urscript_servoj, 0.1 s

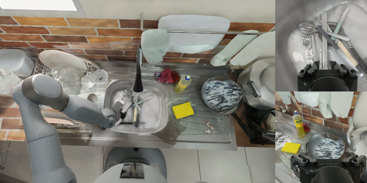R joints -130 35 108 93 39 -23 -75, 306 -578 364, 70 40 -59, 49 -87 0, 102. L joints 150 68 -56 -112 -126 -6 -29, 372 85 26, 30 -21 -93, -58 -82 0, 32. Camera 178 -13 1127, 29 1 -96, 3 -100 0
servoj([-2.2724, 0.6147, 1.8933, 1.6149, 0.6741, -0.4060, -1.3085]) # right
rq_move(0) # right
servoj([2.6217, 1.1814, -0.9735, -1.9574, -2.1974, -0.1011, -0.5027]) # left
rq_move(176) # left

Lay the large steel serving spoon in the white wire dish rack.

servoj([2.6464, 1.1919, -0.9771, -1.9303, -2.1836, -0.1113, -0.4955]) # left
rq_move(255) # left
